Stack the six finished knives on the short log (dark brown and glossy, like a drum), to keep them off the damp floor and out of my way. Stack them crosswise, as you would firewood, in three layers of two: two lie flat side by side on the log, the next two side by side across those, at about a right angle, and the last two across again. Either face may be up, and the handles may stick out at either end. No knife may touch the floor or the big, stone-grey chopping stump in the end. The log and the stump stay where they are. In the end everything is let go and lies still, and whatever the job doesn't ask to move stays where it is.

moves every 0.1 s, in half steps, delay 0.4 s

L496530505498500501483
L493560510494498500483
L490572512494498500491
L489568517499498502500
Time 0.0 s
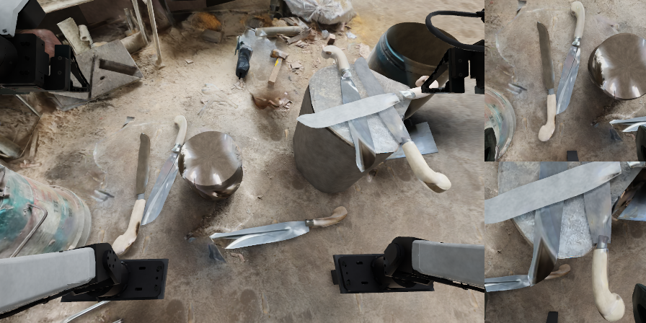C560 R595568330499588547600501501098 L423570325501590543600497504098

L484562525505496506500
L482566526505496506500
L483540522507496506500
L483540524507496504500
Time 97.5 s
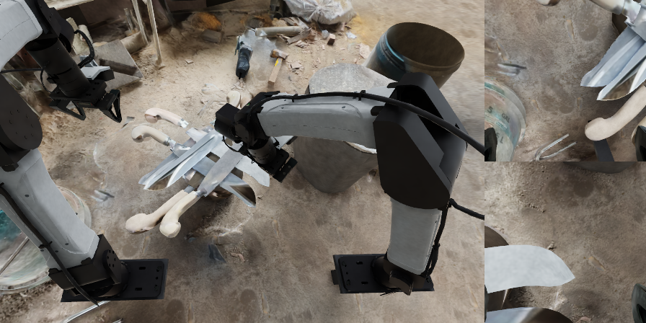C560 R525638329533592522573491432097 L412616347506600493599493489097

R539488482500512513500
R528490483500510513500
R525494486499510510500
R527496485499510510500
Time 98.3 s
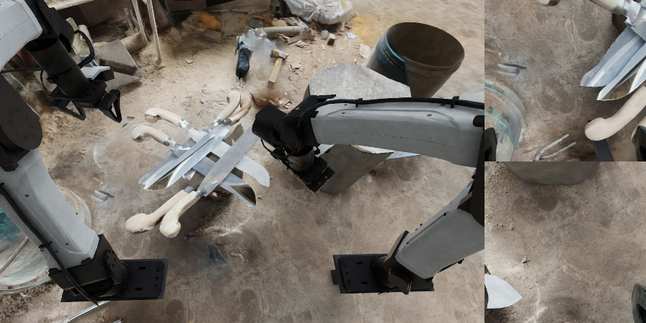C560 R546632320533592520564493424097 L412616347506600493599493489097

R512500489497504510500
R512500489498504508500
R510500486498504508500
R505500491498502508500
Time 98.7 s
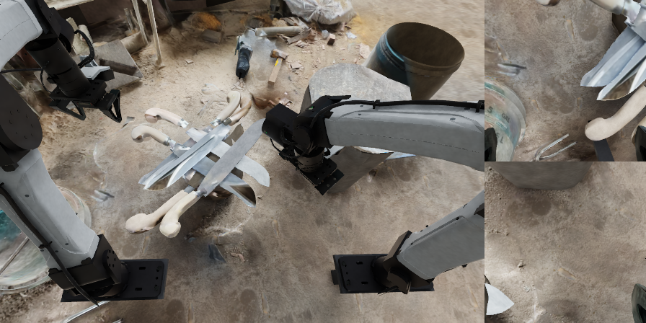C560 R549631319533592519562494422097 L412616347506600493599493489097

R502502492498502508500
R500504494498502508500
R498504493496502507500
R498504493496502507500
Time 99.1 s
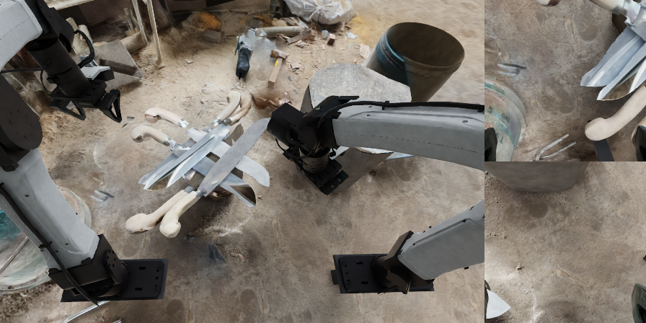C560 R552630318533592519561494421097 L412616347506600493599493489097

R498504493498500508500
R498502493498500508500
R495502496498500506500
R493500502
R495502503
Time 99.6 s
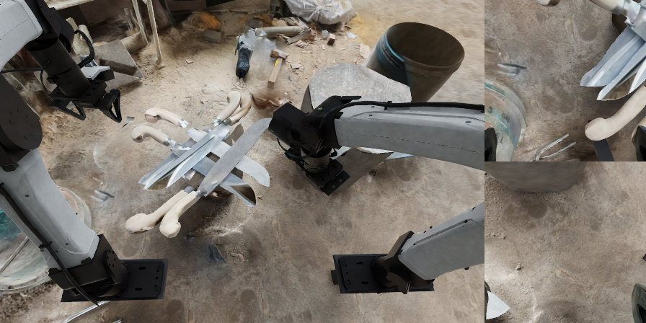C560 R552630318533592519560494420097 L412616347506600493599493489097

R497502503
hold
hold
hold
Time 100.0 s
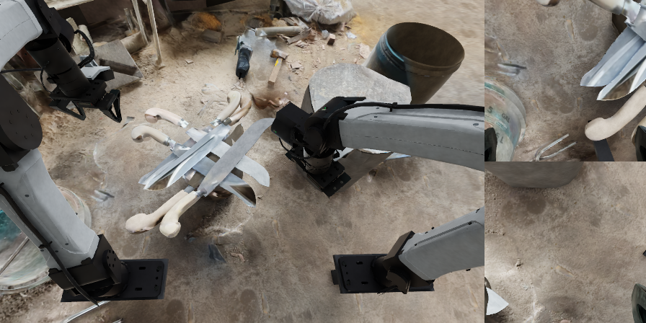C560 R552631317531594517560495420097 L412616347506600493599493489097

hold
hold
hold
hold
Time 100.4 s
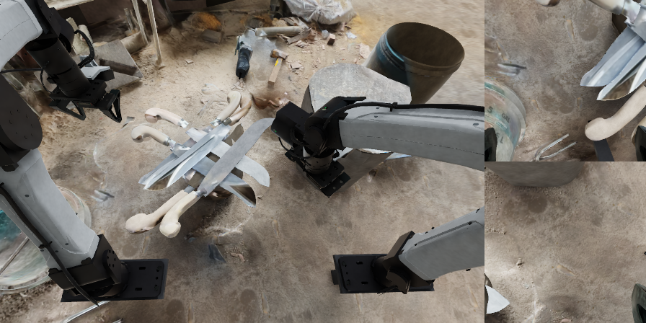C560 R552631317530594518560496420097 L412616347506600493599493489097

hold
hold
hold
hold
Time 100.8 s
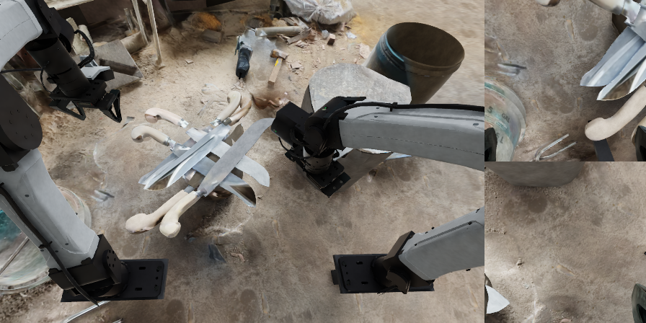C560 R552631317530594518560496420097 L412616347506600493599493489097

hold
hold
hold
hold
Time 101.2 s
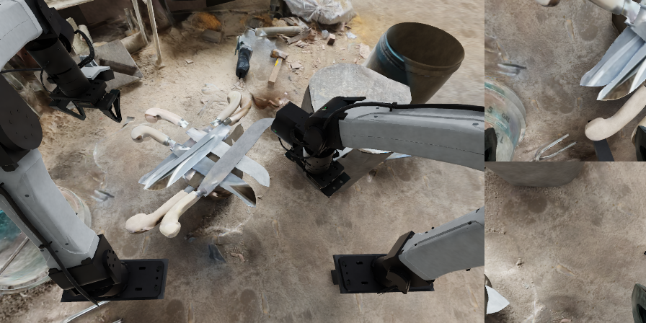C560 R552631317530594517560496420097 L412616347506600493599493489097

done
